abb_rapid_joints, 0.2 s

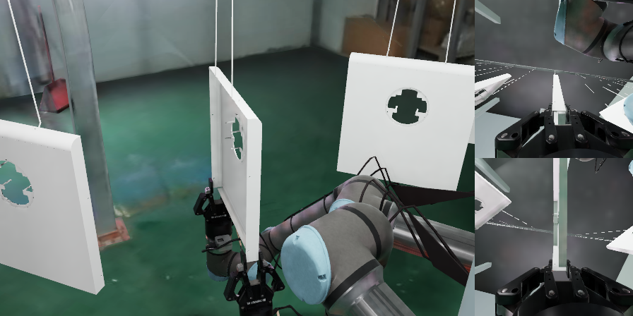R joints 88 -3 49 -135 90 -47, 803 -140 794, 0 0 100, -76 -65 0, 31. L joints 65 -23 105 -157 96 -24, 600 94 788, 19 -20 96, -75 -66 1, 31. Camera 264 882 1495, 37 -80 -48, -90 -43 0
T_ROB_R: MoveAbsJ [88.4,-3.3,48.7,-135.5,89.7,-47.3], vmax, fine, tool0;
T_ROB_R: g_MoveTo 31.2;
T_ROB_L: MoveAbsJ [65.4,-22.8,104.8,-157.1,95.7,-23.6], vmax, fine, tool0;
T_ROB_L: g_MoveTo 30.8;

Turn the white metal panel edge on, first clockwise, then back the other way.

T_ROB_R: MoveAbsJ [91.4,4.1,32.3,-126.3,90.1,-30.5], vmax, fine, tool0;
T_ROB_R: g_MoveTo 70.9;
T_ROB_L: MoveAbsJ [56.9,-29.5,119.4,-152.8,87.9,3.5], vmax, fine, tool0;
T_ROB_L: g_MoveTo 30.5;
